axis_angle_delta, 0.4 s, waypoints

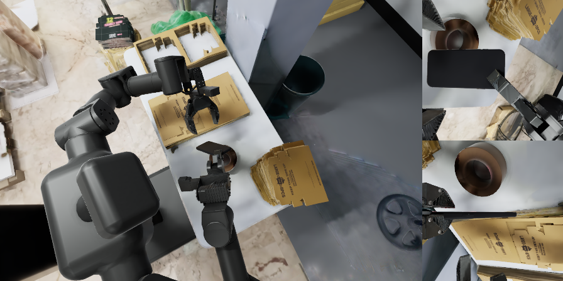R 351 58 241, 38 54 -75, 12 78 61, 11. L 344 160 237, -10 -78 -62, -91 -18 37, 108. Camera 242 -102 1030, 12 27 -96, 91 -42 0

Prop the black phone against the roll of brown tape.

right position: 0.0 0.0 0.0; rotation: 0.40 0.10 -0.91 0.1; gripper: 0.0
left position: 0.3 6.9 4.5; rotation: 0.54 -0.42 0.73 5.5
